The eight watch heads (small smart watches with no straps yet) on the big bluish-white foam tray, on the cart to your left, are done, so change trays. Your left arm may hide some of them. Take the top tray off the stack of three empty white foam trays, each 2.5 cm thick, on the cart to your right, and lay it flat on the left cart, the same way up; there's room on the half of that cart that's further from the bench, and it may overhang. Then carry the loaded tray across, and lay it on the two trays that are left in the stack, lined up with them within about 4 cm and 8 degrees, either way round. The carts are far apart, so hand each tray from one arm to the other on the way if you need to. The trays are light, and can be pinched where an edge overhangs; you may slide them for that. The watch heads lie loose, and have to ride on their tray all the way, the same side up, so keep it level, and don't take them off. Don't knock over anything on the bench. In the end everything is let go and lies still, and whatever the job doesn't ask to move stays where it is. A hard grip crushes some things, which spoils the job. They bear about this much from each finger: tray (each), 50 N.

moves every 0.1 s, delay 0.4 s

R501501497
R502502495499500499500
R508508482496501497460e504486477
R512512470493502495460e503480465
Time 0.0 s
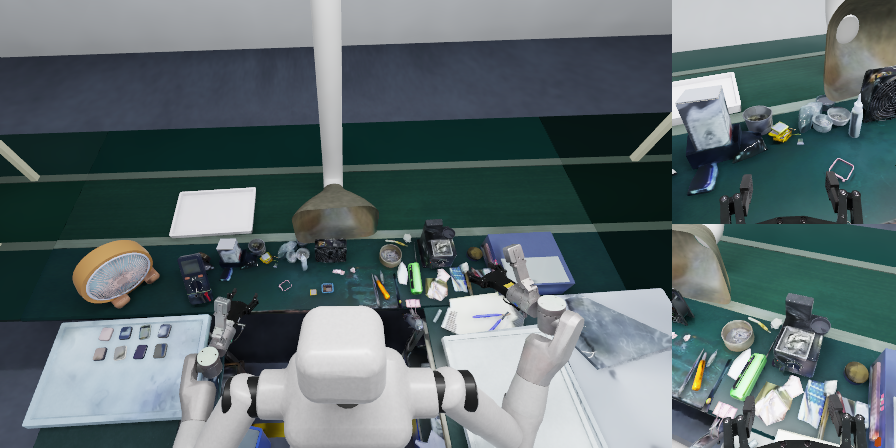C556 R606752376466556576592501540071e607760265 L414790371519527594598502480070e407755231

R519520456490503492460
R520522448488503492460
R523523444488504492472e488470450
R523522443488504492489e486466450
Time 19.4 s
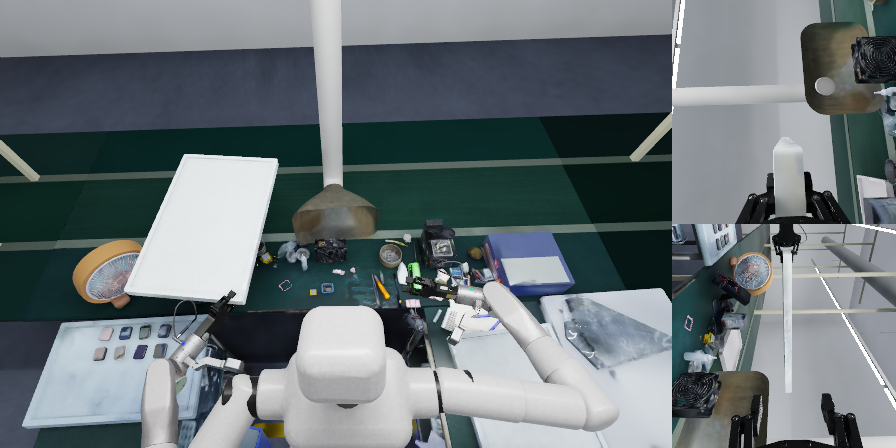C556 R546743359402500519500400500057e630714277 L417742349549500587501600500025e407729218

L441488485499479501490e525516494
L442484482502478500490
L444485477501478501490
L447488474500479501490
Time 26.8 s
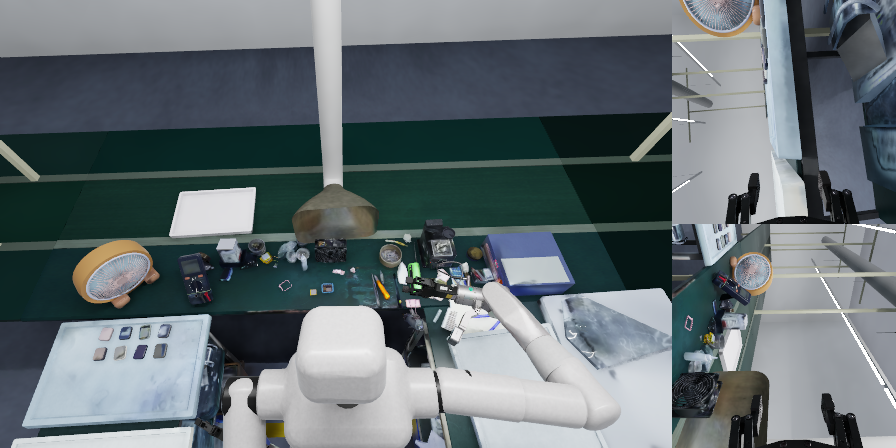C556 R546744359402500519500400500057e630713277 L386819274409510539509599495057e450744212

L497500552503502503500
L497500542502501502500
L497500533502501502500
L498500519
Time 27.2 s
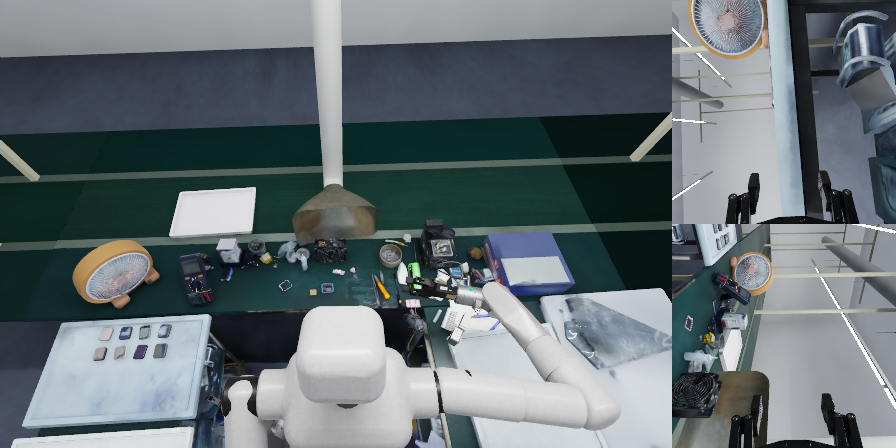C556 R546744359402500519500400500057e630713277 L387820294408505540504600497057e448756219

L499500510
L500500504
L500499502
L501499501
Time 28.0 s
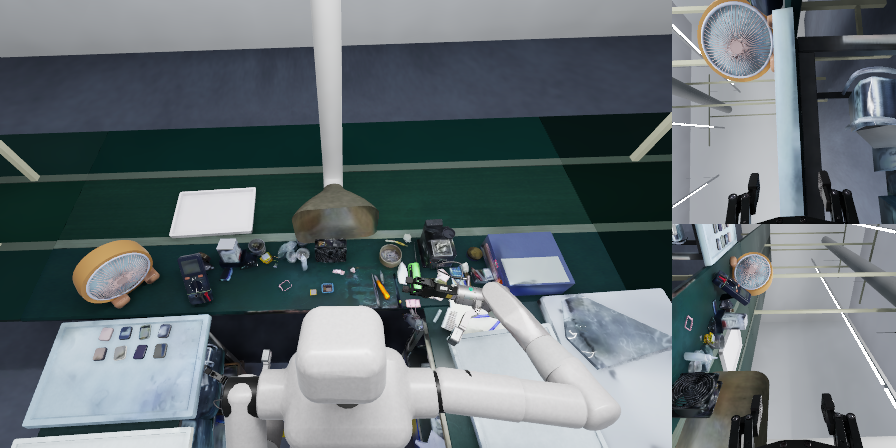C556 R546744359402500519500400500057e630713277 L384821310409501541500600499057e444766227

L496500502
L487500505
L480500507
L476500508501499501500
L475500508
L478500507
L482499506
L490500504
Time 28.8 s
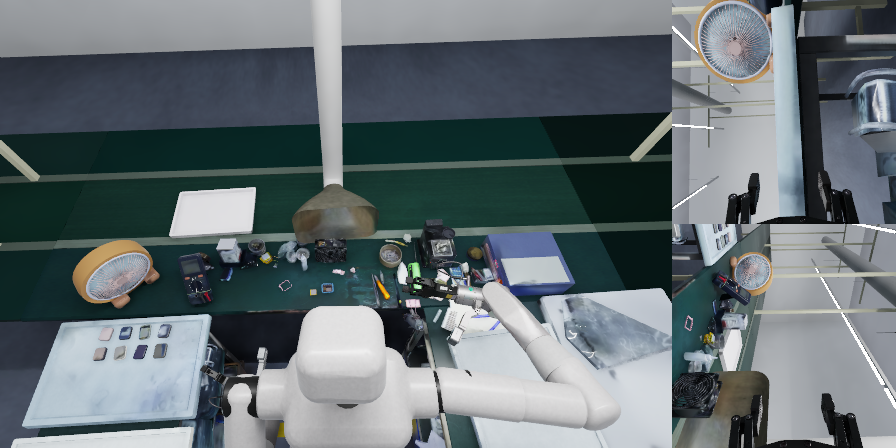C556 R546744359402500519500400500057e630713277 L379821312409501541500600499057e441766228

L495500502
L498501500500499499460
L498500500500499499460
L499499500501500500460
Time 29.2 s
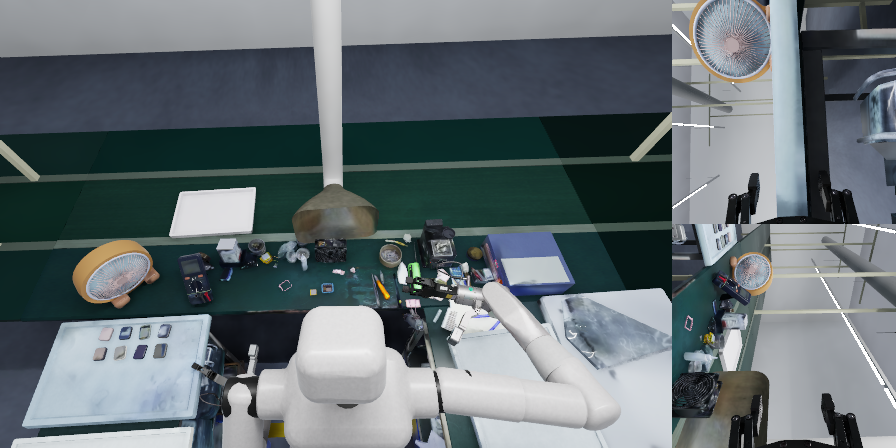C556 R546744359402500519500400500057e630713277 L372821314409500541500600500057e438768230

L499500500501500500473
L499499500500500500476
L499499500500500500476
L499499500500500500476
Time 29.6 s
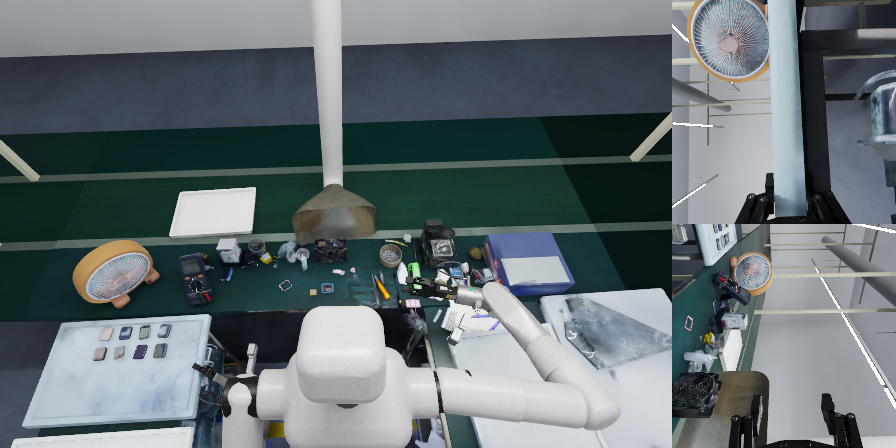C556 R546744359402500519500400500057e630713277 L371821315409501540501600500025e437768230

hold
hold
hold
hold
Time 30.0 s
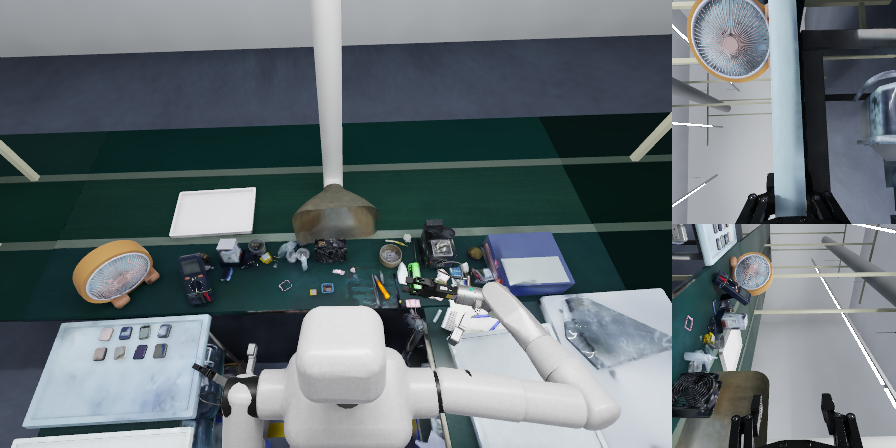C556 R546744359402500519500400500057e630713277 L371821315409501540501600500025e437768230

L500498500
L500496499
L500488498
L500480497
L500473496
L500470496
L500473496
L501478497
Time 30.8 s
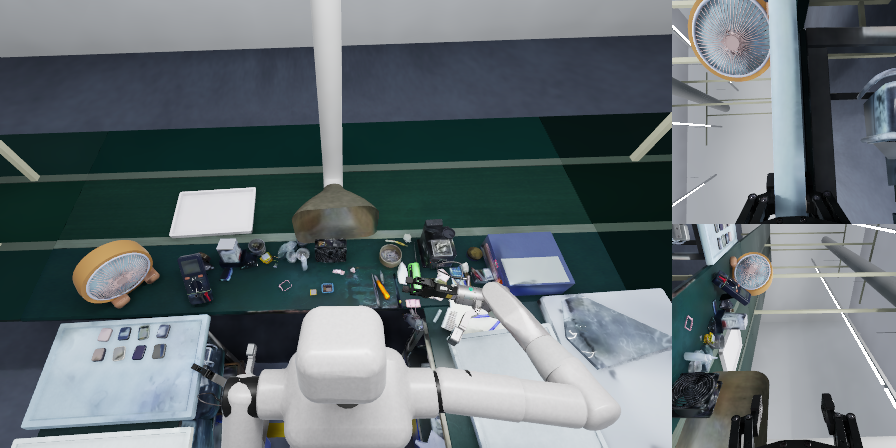C556 R546744359402500519500400500057e630713277 L371818314408501540501600500025e437766228

L501487498
L500494500
L500498501
L500498501
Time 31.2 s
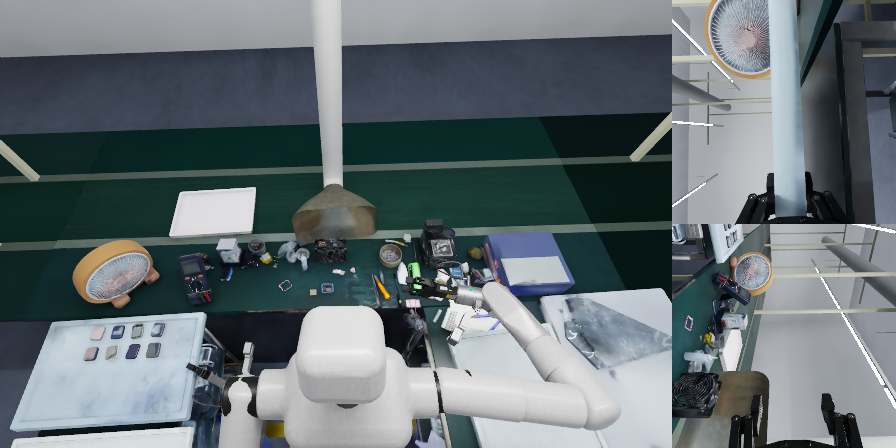C556 R546744359402500519500400500057e630713277 L371808312408501540501600500025e435761224

L500498501
L500498501
hold
hold
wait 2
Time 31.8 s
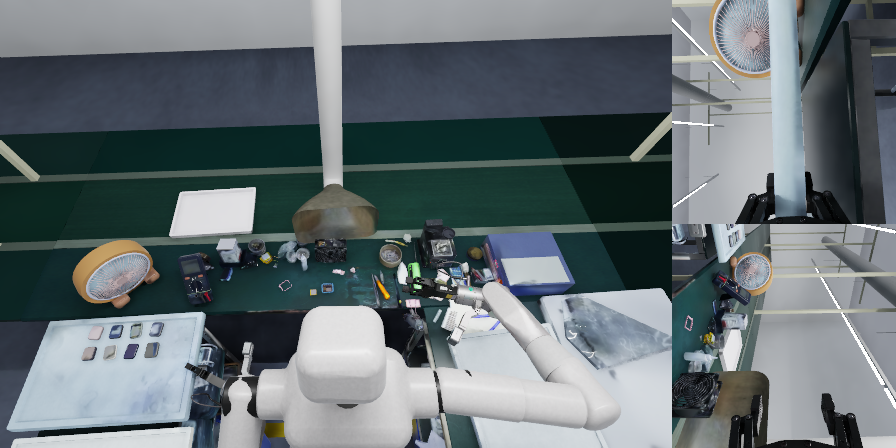C556 R546744359402500519500400500057e630713277 L371806312409501540501600500025e435759222

hold
L499499500
L499498499
L495495497
L492492494
L486485490
L481480488
L475471485
L472465483500501501490
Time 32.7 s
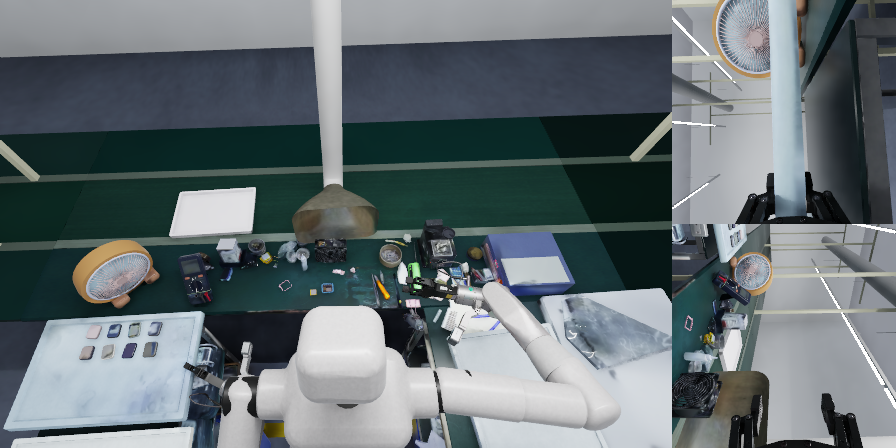C556 R546744359402500519500400500057e630713277 L370804312409500540500600500025e434758221

L469460481500502501490
L468458481
L468455483499503501490
L469454485500504501490
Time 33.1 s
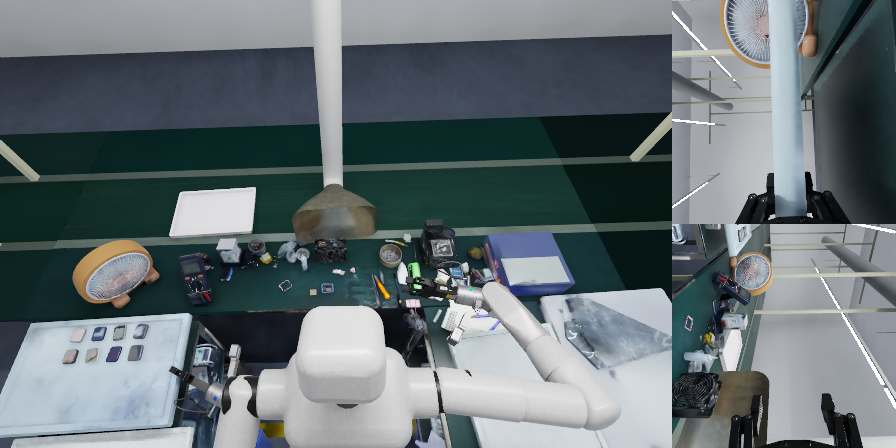C556 R546744359402500519500400500057e630713277 L362795307409501541501600500025e430749216

L470453486499504501490
L471452487499505501490e518463489
L474449490499506501490e528471490
L474446490499506502490
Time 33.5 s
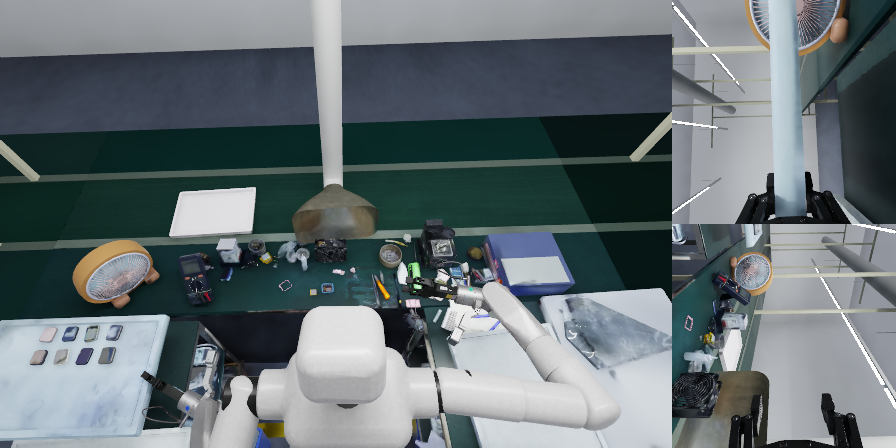C556 R546744359402500519500400500057e630713277 L349779300410500544501600501025e428732210

L479446497500508502490
L483446501500510502490e524501497
L492450510500513501490e516504498
L498453516501515502490
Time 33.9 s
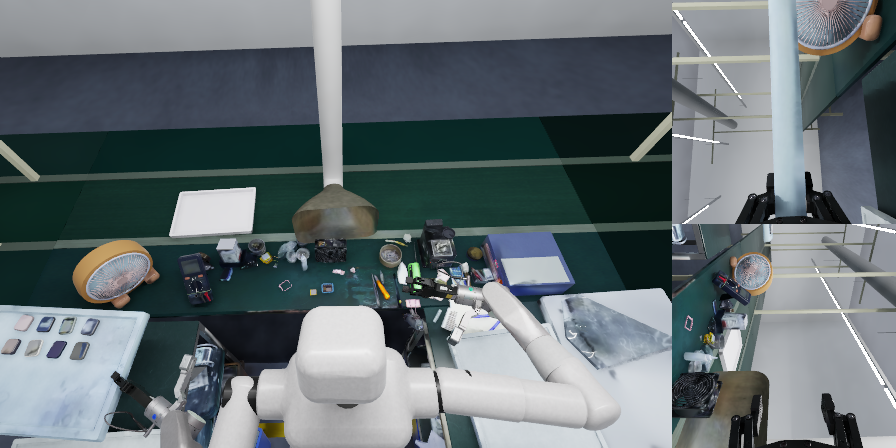C556 R546744359402500519500400500057e630713277 L339760297415501552502600500025e433719206

L510465524501517501490
L518476529500518501490e495508501
L527486532500519500490e496517501
L531490532501518500490
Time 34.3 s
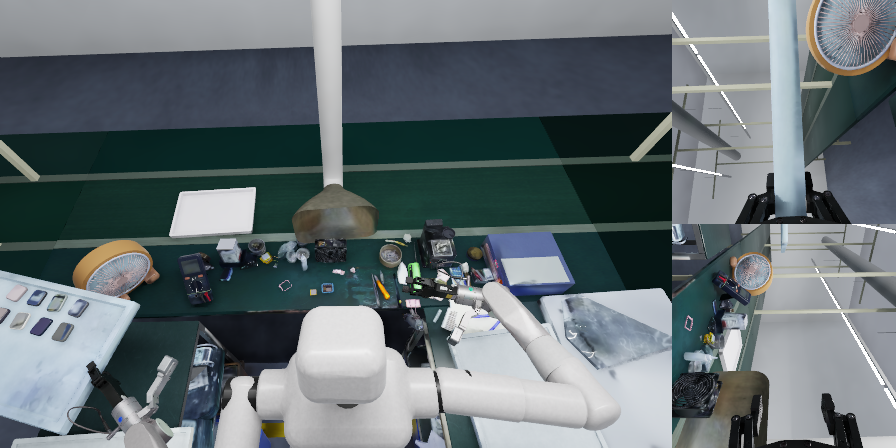C556 R546744359402500519500400500057e630713277 L335740300426501567501600500025e440718206

L535497531501517500490
L538502530500518500490e493523504
L541505530501518499490e495532505
L540502528502517499490
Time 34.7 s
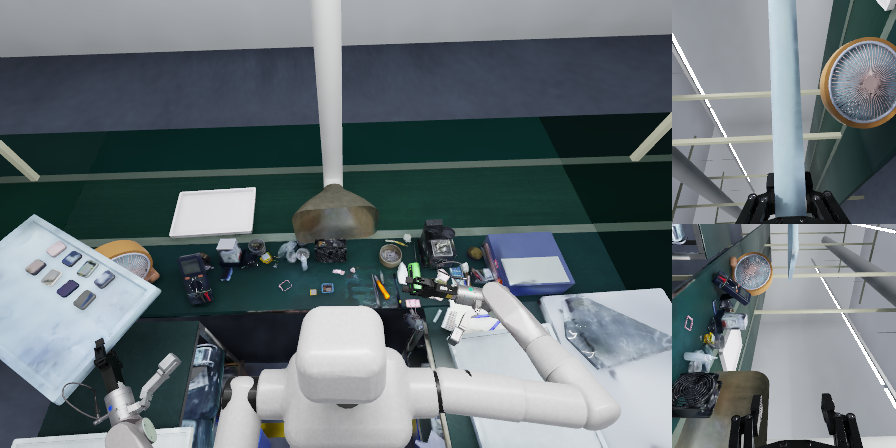C556 R546744359402500519500400500057e630713277 L343732313446501584500600499025e438720206

L543506526501518499490
L546509524500519499490e493527508
L546509521501518499490e495533510
L545505520503517499490
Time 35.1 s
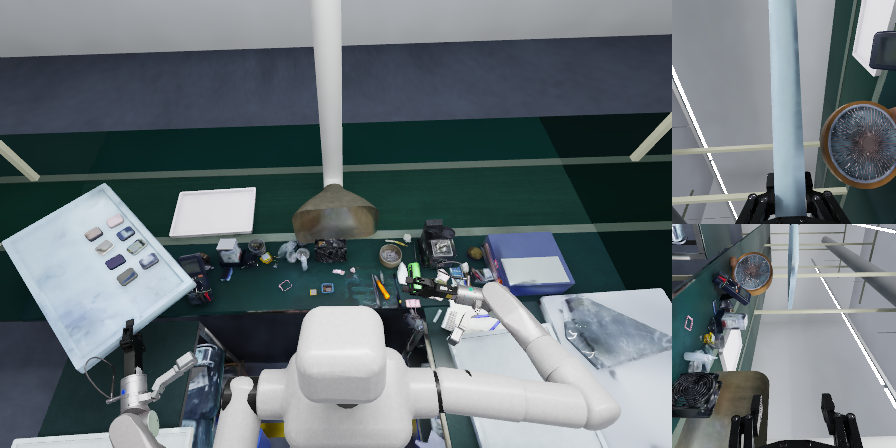C556 R546744359402500519500400500057e630713277 L359733326469501595499600499025e435727207

L547506517502518498490
L548507514501519498490
L548506511501520499490e488515509
L548505508501520499490e487515510
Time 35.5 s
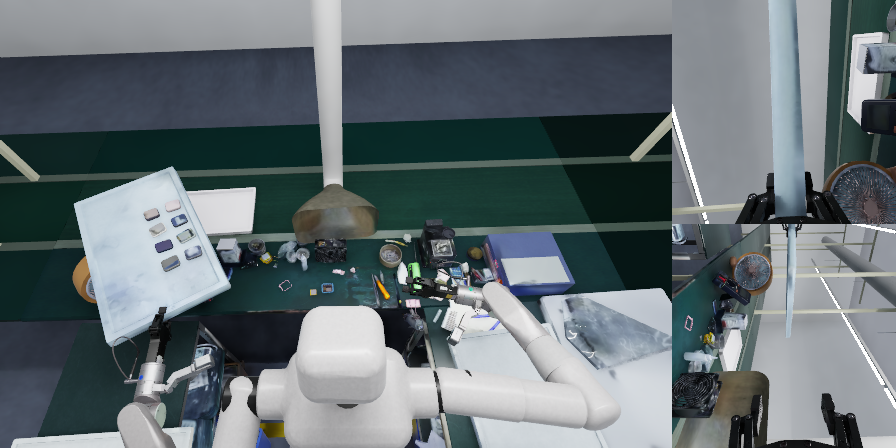C556 R546744359402500519500400500057e630713277 L377737336495502600499600498025e431735210

L545503504501519498490
L545503501500519498490
L544502499500520499490
L544501497500520499490
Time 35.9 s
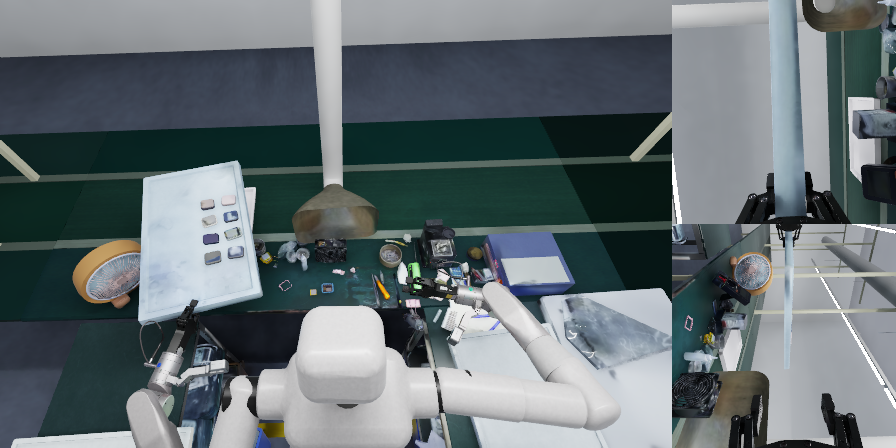C556 R546744359402500519500400500057e630713277 L397740342522501597498600499025e426739212

L543500496501521498490
L542500495501521498490
L541499495500520498490e470493516
L540499495500520498490e467490518
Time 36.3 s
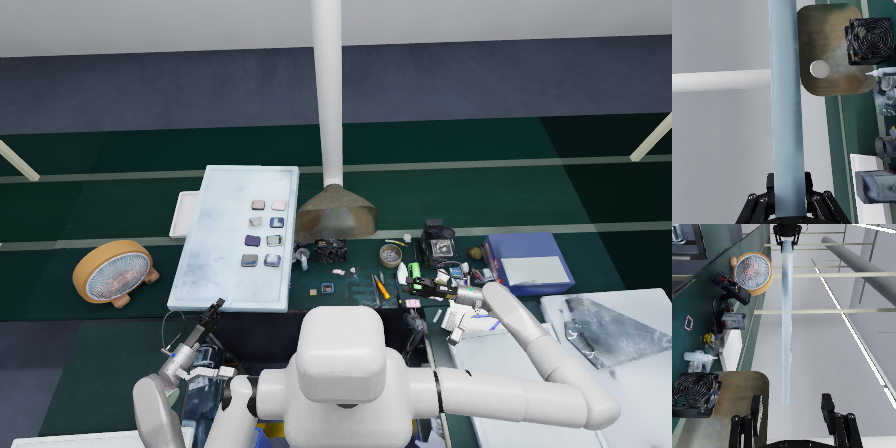C556 R546744359402500519500400500057e630713277 L415742343549502587498600499025e418740216

L541500498499521499490
L540500502499521499490
L539500512500520498490
L538500519500518498490
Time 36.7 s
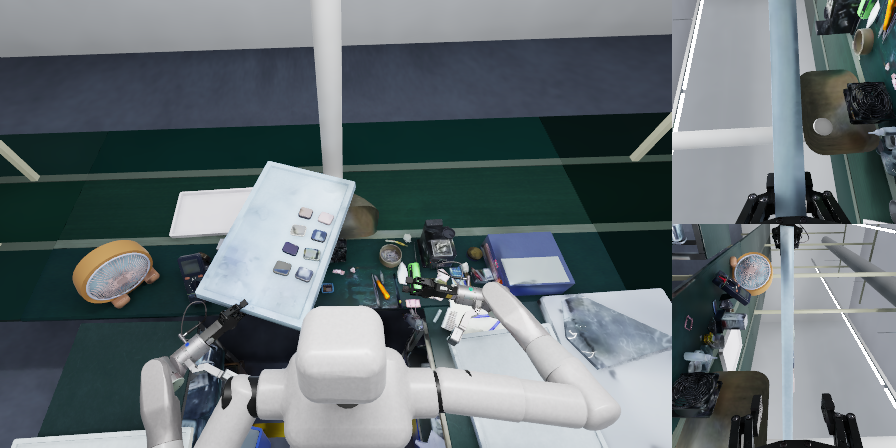C556 R546744358402500519500400500057e630713277 L432742342571501570498600500025e407739222

L535501530500515499490e454484568
L533501535500513499490e458472577
R498500502 L530504540499511500490
R496500503500499500500 L528504543499509500490
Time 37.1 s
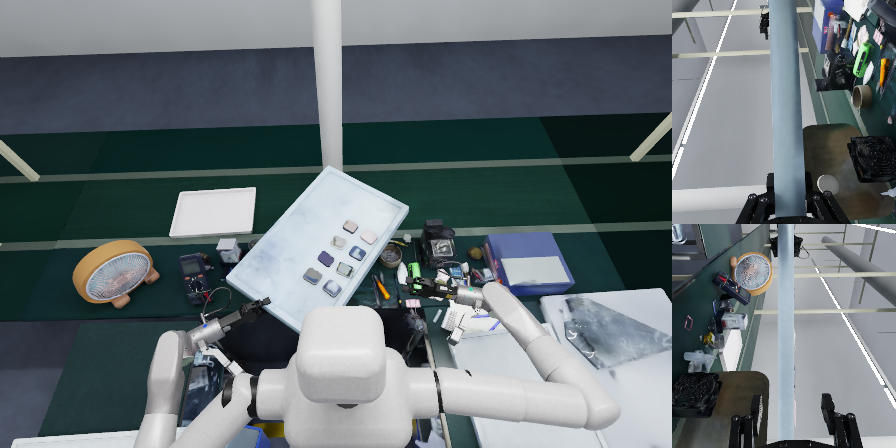C556 R546744358402500519500400500057e630713277 L448743345588501547498600500025e391737237

R489500507500496500500 L524504545499506501490
R484501511500495500500 L521507543498505503490
R478502514500493499500 L517509537498504503490
R475503516499492499500 L515509532498503502490
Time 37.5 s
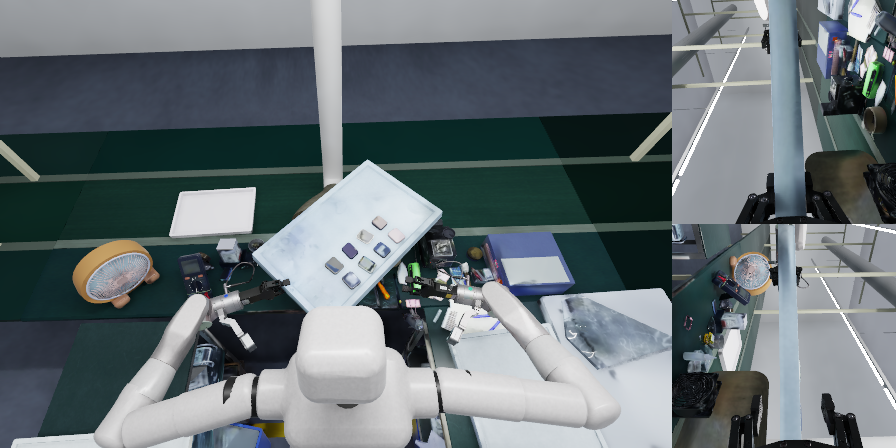C556 R546744359402500519500400500058e630712279 L461743360595499532501600501025e375725267

R476504515499493499500 L510504525
R479505512500494499500 L506501519e506506516
R487503507500496500500 L502500512e499512504
R493502504 L499499507
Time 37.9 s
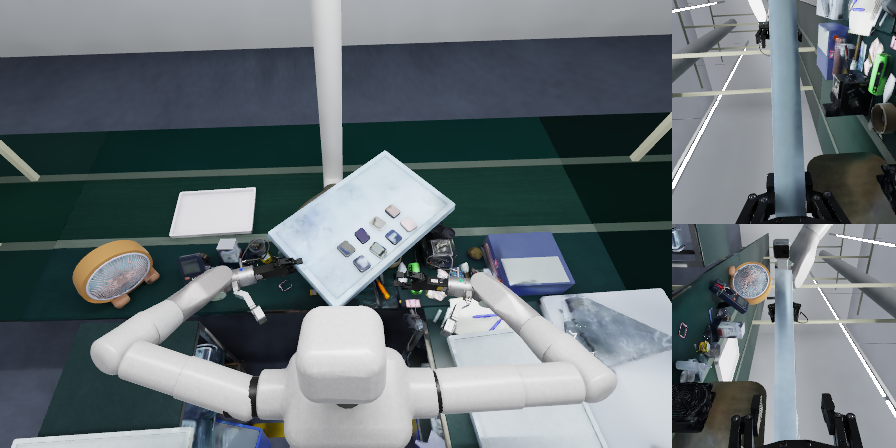C556 R539743363401500511500400500058e630707291 L468744377597501526499600501025e377700299

R498501503 L498499504
L498499503
L498498503
L498498503
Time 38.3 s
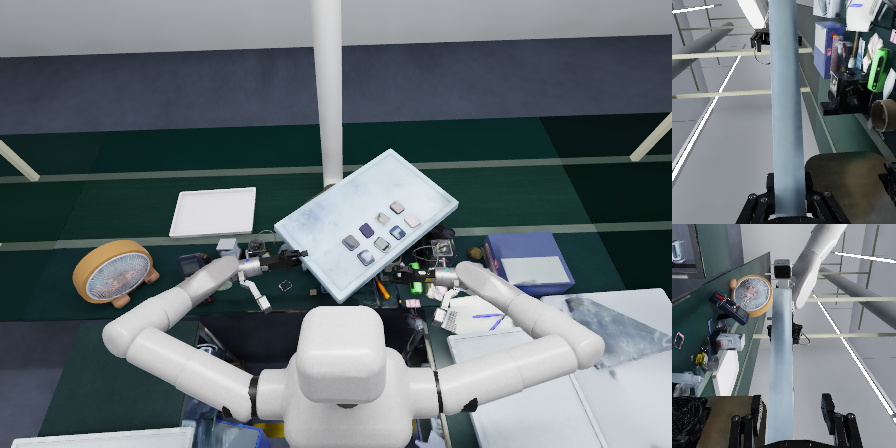C556 R531744367400500504500400500058e627702305 L471745383597502525498600500025e380700307

L498498503
L498499502
hold
hold
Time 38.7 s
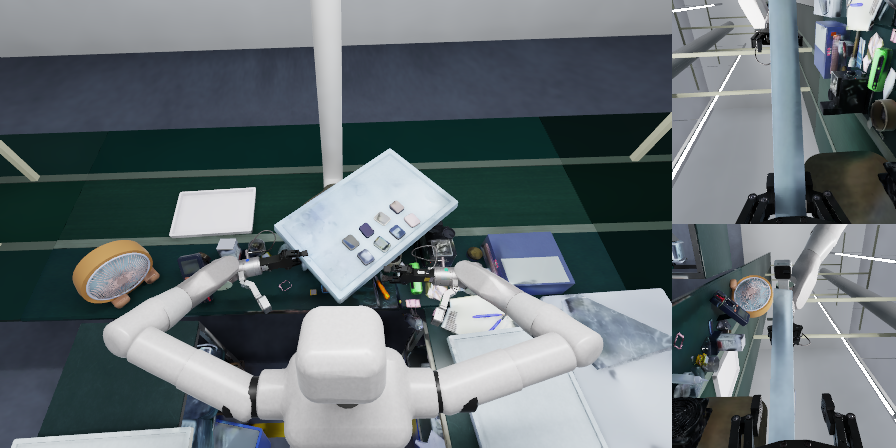C556 R531744367400500504500400500058e626702306 L471745383597502525498600500025e380701307

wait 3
R498501501
R496501502
R489502507
R484502512
R481504512
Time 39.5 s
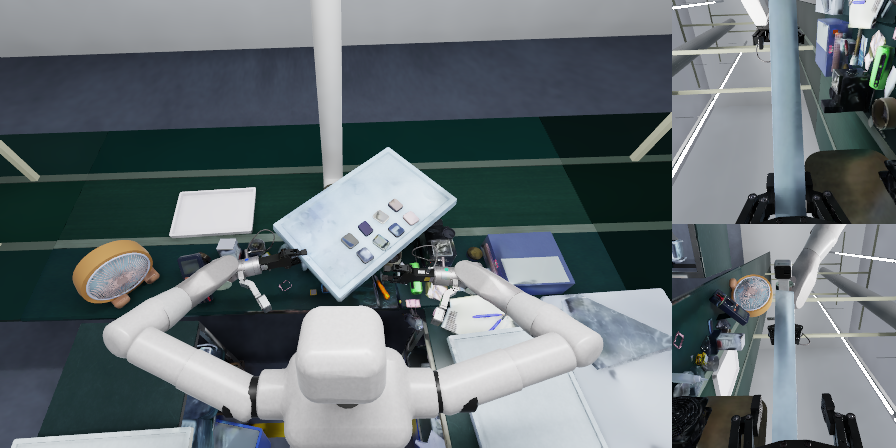C556 R531744368400500504500400500058e626702306 L470745384597501526499600500025e380701307

R481505511
R485504508
R490503505
R495502502
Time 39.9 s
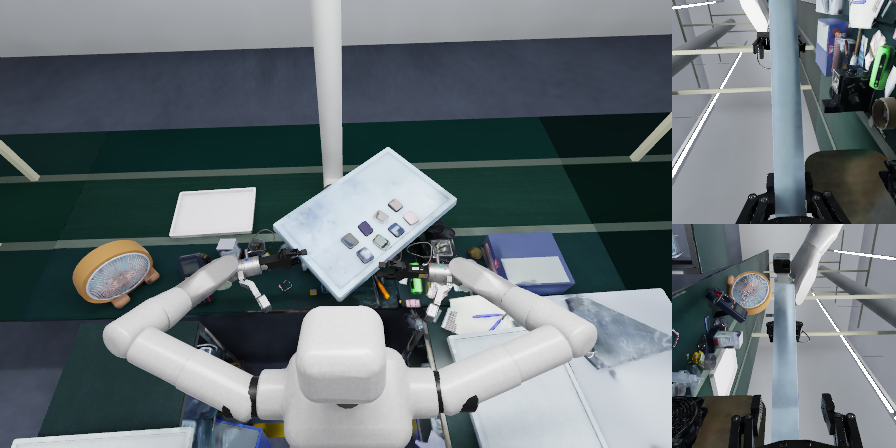C556 R526744371400499505501400500058e624701311 L470745384597501526499600500025e380701307

R498502500
R500501500500500499460
R500500500500500499460
R500499500500500500460
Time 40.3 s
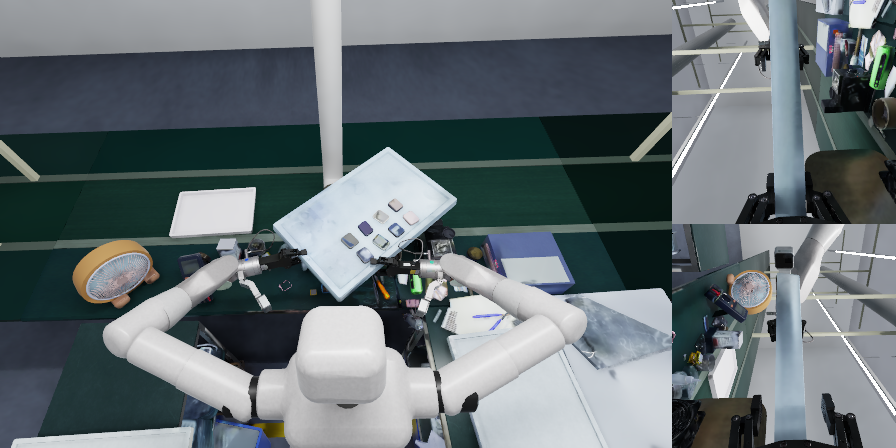C556 R521745374400500504500400500058e621700317 L470745384597501526499600500025e380701307

R500500499500499500473
R500500499500499500477 L500500500500500500477
R500501499500500500477 L500501500500500500477
R500501500500500500477 L500501500500500500477
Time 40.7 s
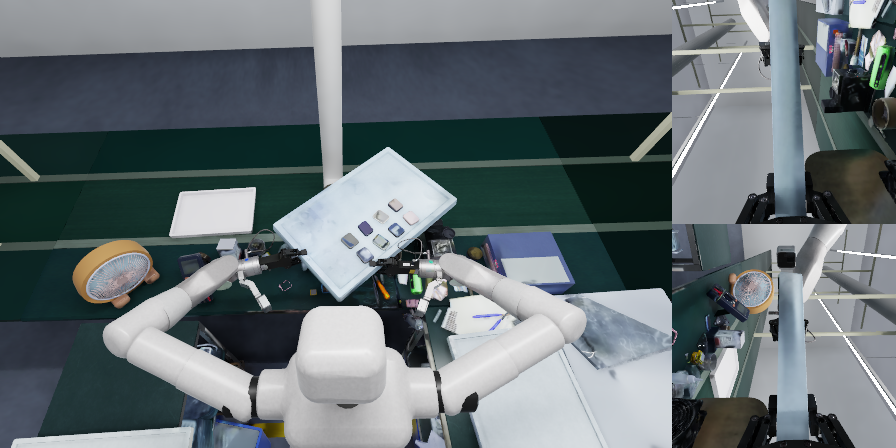C556 R521746375400500505500400500025e621700317 L470744384597501526499600500024e380701307

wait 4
L500500500500500500539
L500500500500500500539
R500500500500500500476 L500501500500500501533
R500498500500500500476 L500502499500501501513
R500498500500500500476
